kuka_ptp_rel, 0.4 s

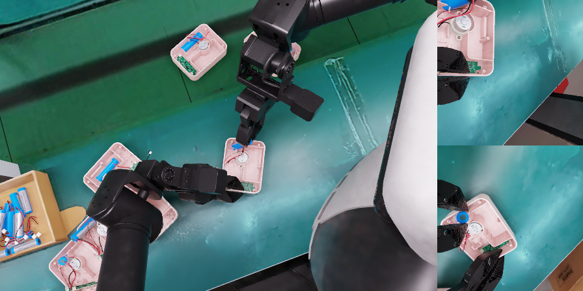R joints -37 -42 68 -92 42 -45 54, 255 -55 63, -22 42 -88, 6 91 41, 18. L joints -47 31 -91 -68 2 -31 -68, 200 50 35, -63 -36 -69, -49 87 0, 3. Camera 207 125 943, 11 -15 -98, -80 -60 0

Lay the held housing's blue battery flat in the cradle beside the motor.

R: PTP_REL {A1 -0.95, A2 -4.67, A3 -1.55, A4 -9.18, A5 -5.75, A6 0.87, A7 5.87}
R: GRIP(10.9)
L: GRIP(0.0)
